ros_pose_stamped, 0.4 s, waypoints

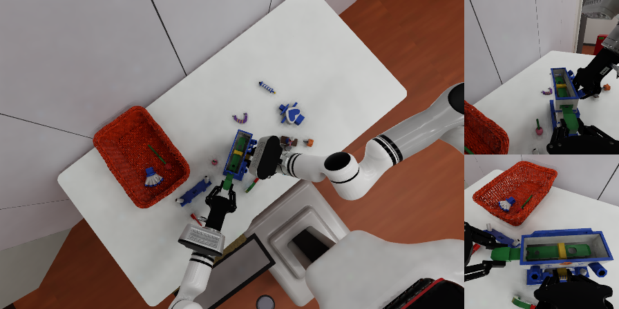R 395 5 114, 43 29 -85, 55 -84 -1, 16. L 367 114 142, 49 -72 -50, -83 -55 -2, 21. Camera 381 80 825, 8 -6 -100, -61 -79 0
right_pose: {position: {x: 0.3955, y: 0.0047, z: 0.1138}, orientation: {x: -0.923, y: -0.276, z: -0.257, w: 0.080}}
right_gripper: {position: 0.0159}
left_pose: {position: {x: 0.3674, y: 0.1136, z: 0.1416}, orientation: {x: 0.760, y: -0.415, z: 0.445, w: 0.227}}
left_gripper: {position: 0.0215}

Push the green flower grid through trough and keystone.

right_pose: {position: {x: 0.3954, y: 0.0045, z: 0.1137}, orientation: {x: -0.923, y: -0.276, z: -0.257, w: 0.080}}
right_gripper: {position: 0.0000}
left_pose: {position: {x: 0.3759, y: 0.1017, z: 0.1424}, orientation: {x: 0.760, y: -0.414, z: 0.446, w: 0.228}}
left_gripper: {position: 0.0000}
